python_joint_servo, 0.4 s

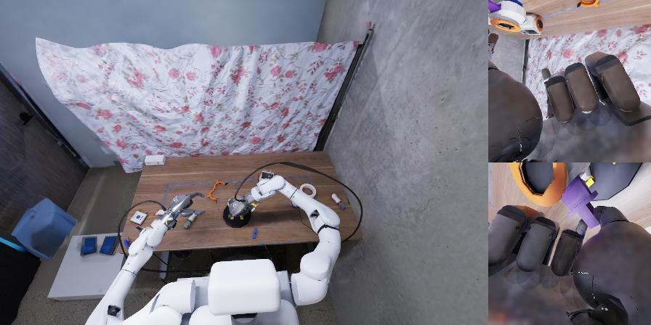R joints 3 -41 -63 -95 -51 64 21, 448 16 153, 24 2 -97, -4 -100 -4, 14, tips -42 -143 233, -42 -169 237, -20 -140 138, -1 -142 133, 16 -149 128. L joints 92 59 -22 -123 5 -15 -4, 455 200 274, 21 -62 -75, 98 10 19, 71, tips -95 123 213, -96 209 218, -43 152 124, -25 150 119, -8 162 111. Camera -118 13 1284, 65 -4 -76, -6 -100 1
right.servo_j([0.051, -0.722, -1.100, -1.659, -0.892, 1.109, 0.365])
right.gripper.move(0.014)
right.move_thumb(-0.042, -0.143, 0.233)
right.move_index(-0.042, -0.169, 0.237)
right.move_middle(-0.020, -0.140, 0.138)
right.move_ring(-0.001, -0.142, 0.133)
right.move_little(0.016, -0.149, 0.128)
left.servo_j([1.612, 1.026, -0.389, -2.142, 0.082, -0.260, -0.078])
left.gripper.move(0.071)
left.move_thumb(-0.095, 0.123, 0.213)
left.move_index(-0.096, 0.209, 0.218)
left.move_middle(-0.043, 0.152, 0.124)
left.move_ring(-0.025, 0.150, 0.119)
left.move_little(-0.008, 0.162, 0.111)

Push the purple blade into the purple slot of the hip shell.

right.servo_j([0.111, -0.718, -1.165, -1.620, -0.913, 1.098, 0.299])
right.gripper.move(0.000)
right.move_index(-0.043, -0.169, 0.238)
left.gripper.move(0.073)
left.move_index(-0.096, 0.208, 0.218)
